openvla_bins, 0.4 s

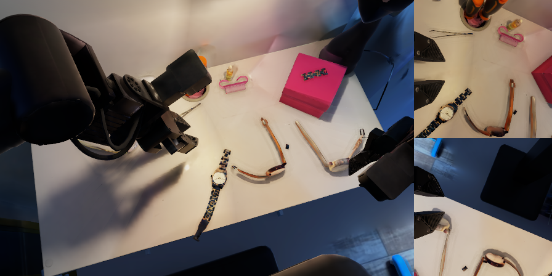R 295 70 622, -8 39 92, -61 -75 27, 22. L -40 -6 648, 35 14 93, 50 81 -31, 27. Camera 698, 0 -34 -94

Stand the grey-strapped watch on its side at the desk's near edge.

128 128 128 128 128 128 55 82 117 136 131 131 116 69
